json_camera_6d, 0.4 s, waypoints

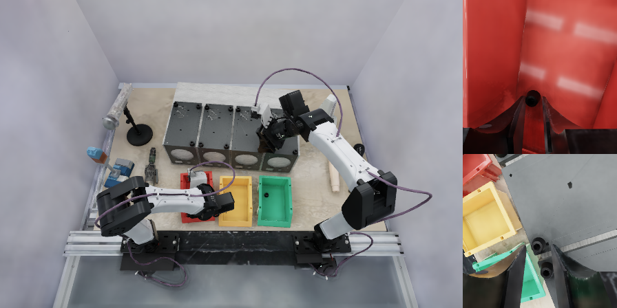R 108 -29 883, -66 19 73, 42 -71 57, 31. L -147 206 961, -35 -4 93, 93 -10 35, 17. Camera 970, 1 -47 -88
{"right": {"position": [0.108, -0.029, 0.883], "rotation": [-0.621, -0.680, -0.390, 0.420, -0.708, 0.567], "gripper": 0.031}, "left": {"position": [-0.147, 0.206, 0.961], "rotation": [-0.077, -0.994, -0.075, 0.933, -0.098, 0.347], "gripper": 0.017}}

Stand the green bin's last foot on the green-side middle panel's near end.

{"right": {"position": [0.115, -0.032, 0.861], "rotation": [-0.589, -0.720, -0.366, 0.483, -0.677, 0.555], "gripper": 0.031}, "left": {"position": [-0.142, 0.190, 0.939], "rotation": [-0.072, -0.995, -0.072, 0.935, -0.092, 0.344], "gripper": 0.011}}
